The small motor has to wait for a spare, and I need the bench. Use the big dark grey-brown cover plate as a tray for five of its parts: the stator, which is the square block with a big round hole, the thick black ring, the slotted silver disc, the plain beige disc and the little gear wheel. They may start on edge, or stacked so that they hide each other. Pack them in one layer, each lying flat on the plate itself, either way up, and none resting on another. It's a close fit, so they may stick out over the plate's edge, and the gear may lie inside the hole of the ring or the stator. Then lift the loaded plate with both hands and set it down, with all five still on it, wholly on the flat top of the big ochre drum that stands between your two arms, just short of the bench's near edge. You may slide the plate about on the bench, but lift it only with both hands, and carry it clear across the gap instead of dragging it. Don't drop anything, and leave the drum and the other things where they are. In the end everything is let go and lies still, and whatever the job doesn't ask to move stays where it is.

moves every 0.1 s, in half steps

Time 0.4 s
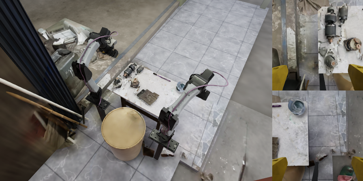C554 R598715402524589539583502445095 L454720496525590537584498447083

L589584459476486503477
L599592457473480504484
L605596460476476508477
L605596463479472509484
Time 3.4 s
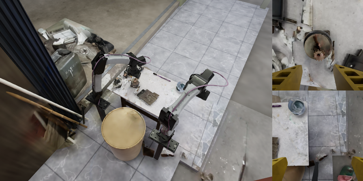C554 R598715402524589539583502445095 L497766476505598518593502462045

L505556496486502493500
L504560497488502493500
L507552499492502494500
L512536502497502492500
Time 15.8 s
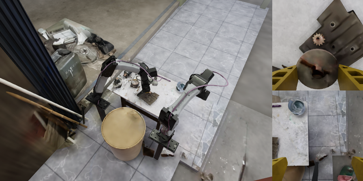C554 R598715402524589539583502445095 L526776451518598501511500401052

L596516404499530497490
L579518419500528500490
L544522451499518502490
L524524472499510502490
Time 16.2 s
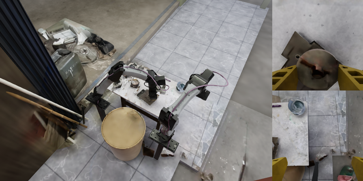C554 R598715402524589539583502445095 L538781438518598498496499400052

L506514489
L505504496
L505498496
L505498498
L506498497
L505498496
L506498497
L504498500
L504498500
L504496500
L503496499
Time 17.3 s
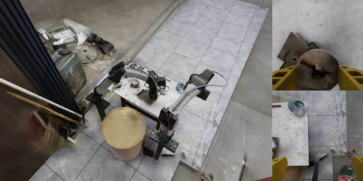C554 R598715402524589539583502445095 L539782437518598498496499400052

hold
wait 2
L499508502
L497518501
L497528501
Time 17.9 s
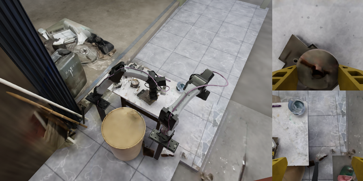C554 R598715402524589539583502445095 L540782437519598498496499400052

L493540501
L490540502
L491538500
L494526499
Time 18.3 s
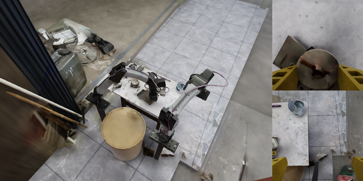C554 R598715402524589539583502445095 L540786437519598498496499400052

L494518499
L491514500
L489514499
L487514500
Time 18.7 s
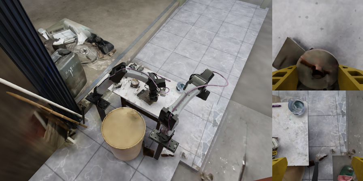C554 R598715402524589539583502445095 L540787437519598498496499400052

L489510499
L494506499
hold
L497500501502498501514
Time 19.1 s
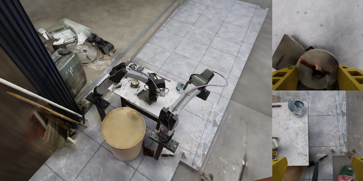C554 R598715402524589539583502445095 L539788437518598498496499400053

L497500501502498501514
L499500502502498501511
hold
L499486502
L499472502
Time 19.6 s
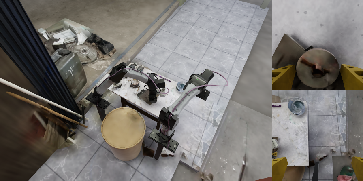C554 R598715402524589539583502445095 L539788437518598498496499400065

L499438502
L501406503
L479394527500490500505
L449394554501480503505
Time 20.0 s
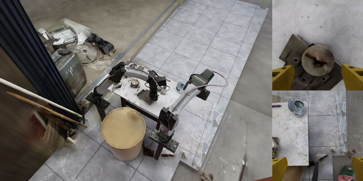C554 R598715402524589539583502445095 L538780438517599498497499400069

L406410588500468509509
L381422618501456512507
L367440629501452516511
L367450624500452518508
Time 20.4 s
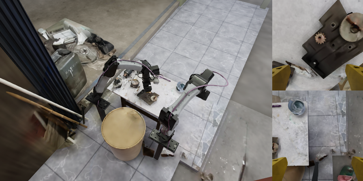C554 R598715402524589539583502445095 L522771457511599500518498402081

L371454615498454517505
L372454611498454517500
L392474590498462512500
L410494568499470511500
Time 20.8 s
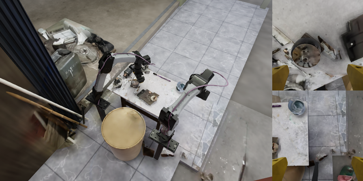C554 R598715402524589539583502445095 L503768476502600500542499409084

L445512532499484506500
L473518508501494503500
L496504500
L503492504505500496500
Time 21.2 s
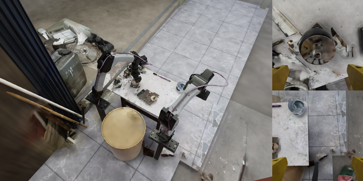C554 R598715402524589539583502445095 L498773479498600498547499412084

L505484503505500494500
L502484501
L500484500
L498482499
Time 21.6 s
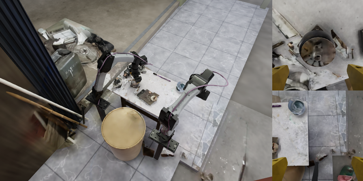C554 R598715402524589539583502445095 L498773479499600499547500412084

L500482500
L500484500
L499490497
hold
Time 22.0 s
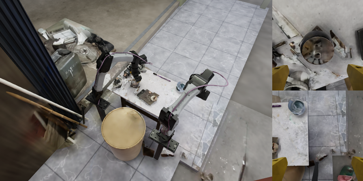C554 R598715402524589539583502445095 L499771479501600500546500411084

hold
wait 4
L497510501
L498520499
L500538500
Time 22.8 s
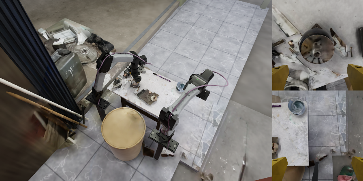C554 R598715402524589539583502445095 L497772478500600500547500412084

L505552503
L508554506
L513552509
L515544510
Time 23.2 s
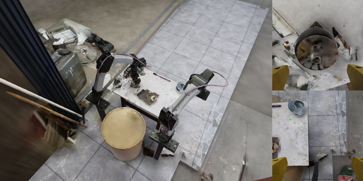C554 R598715402524589539583502445095 L496778478500600500547500412084

L515540510
L511534508
L511530506
L509526505
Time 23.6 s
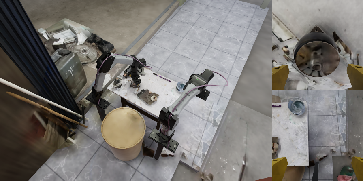C554 R598715402524589539583502445095 L497780478502600501547500412084

L507524504
L505522503
L504522502
L504518502
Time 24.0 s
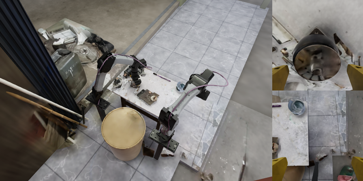C554 R598715402524589539583502445095 L498782479501600500547500412084

L502510501
L502504501
hold
hold
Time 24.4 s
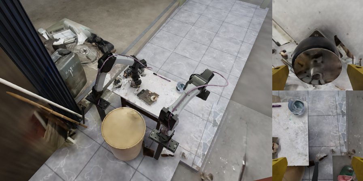C554 R598715402524589539583502445095 L498783479501600500547500412084

hold
hold
L498500499499500502468
L498498499499500502468
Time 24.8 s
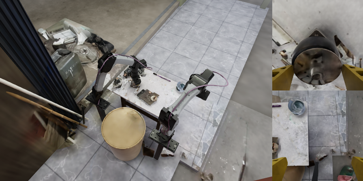C554 R598715402524589539583502445095 L498783479501600500547500412065

L500498500499500502484
L500498500499500502492
L500498500499500502492
L500498500499500502492
hold
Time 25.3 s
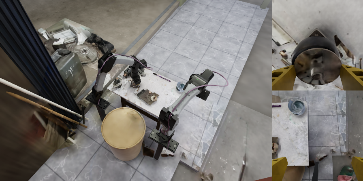C554 R598715402524589539583502445095 L498783479500600500547500412061

hold
hold
hold
L500486500
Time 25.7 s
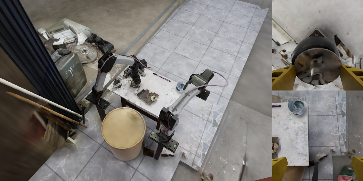C554 R598715402524589539583502445095 L498783479500600500547500412061

L500474500
L502448501
L504426502
L512418481502508496490
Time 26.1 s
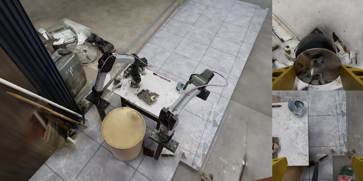C554 R598715402524589539583502445095 L499777479499600499547500411061

L517416459502514496490
L534448414501528498490
L548476383499538497490
L559500366499544497490
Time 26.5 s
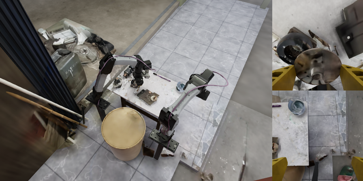C554 R598715402524589539583502445095 L505772465497600500531501405061

L565512364497544496490
L567522377497540496490
L568528384497538496490
L560526403498532495490
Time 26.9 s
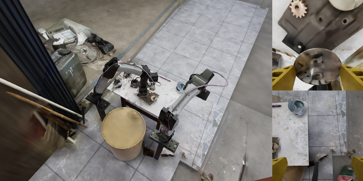C554 R598715402524589539583502445095 L514777443494600500506501400061

L556524419497528494490
L541522452497516492490
L529524475497508492490
L519514494497502492490
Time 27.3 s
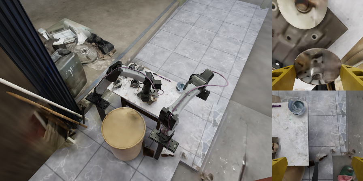C554 R598715402524589539583502445095 L519781434495600501496501400061

L514508499497502494490
L509506500
L505506498
L505504498
